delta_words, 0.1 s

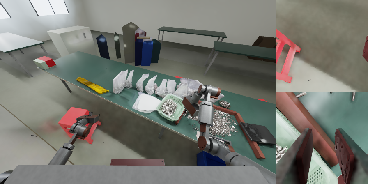R 424 712 458, 1 100 0, 23 0 -97, 21. L -423 803 499, -1 67 74, 100 -1 2, 84. Base. Camera 816, 0 69 72, 100 0 0

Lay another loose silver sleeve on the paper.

R right 37 down 18 near 29 cw 1 close 1 L tipaway 0 B500500500
